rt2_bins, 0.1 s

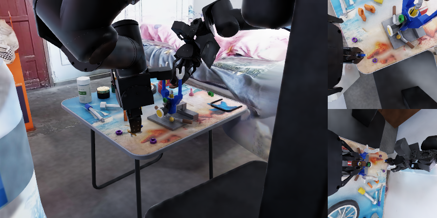R 345 -15 141, -8 66 -74, 99 11 0, 19. L 304 196 51, -3 -10 -99, -92 39 -1, 8. Camera -349 657 461, 69 -61 -40, -66 -75 0

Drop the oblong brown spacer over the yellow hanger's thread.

0 128 129 128 128 128 128 255 128 128 128 128 128 128 255
